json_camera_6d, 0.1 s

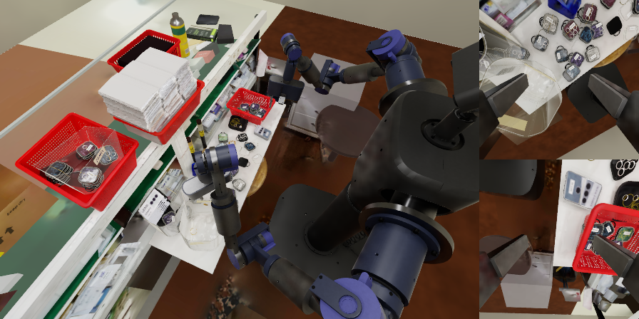R 206 -266 1207, -4 52 86, -96 -27 11, 89. L -104 119 886, -1 36 93, 87 -45 19, 81. Camera 1030, 0 -53 -85
{"right": {"position": [0.206, -0.266, 1.207], "rotation": [-0.288, 0.814, -0.504, -0.957, -0.267, 0.115], "gripper": 0.089}, "left": {"position": [-0.104, 0.119, 0.886], "rotation": [-0.491, -0.814, 0.311, 0.871, -0.452, 0.191], "gripper": 0.081}}

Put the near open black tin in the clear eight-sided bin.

{"right": {"position": [0.210, -0.269, 1.208], "rotation": [-0.285, 0.815, -0.505, -0.958, -0.265, 0.112], "gripper": 0.090}, "left": {"position": [-0.077, 0.080, 0.927], "rotation": [-0.293, -0.916, 0.274, 0.956, -0.283, 0.073], "gripper": 0.072}}
